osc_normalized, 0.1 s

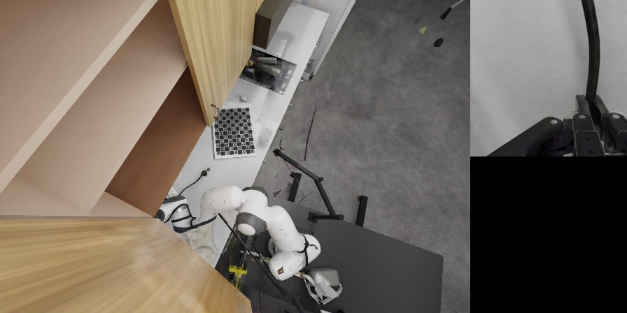R 732 -2 69, 24 -16 -96, -81 51 -29, 9. Camera 317 -65 1337, 10 -28 -96, -94 -35 0

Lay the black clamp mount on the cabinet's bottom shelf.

[0.002, 0.001, -0.004, 0.000, 0.000, 0.000, 1.00]
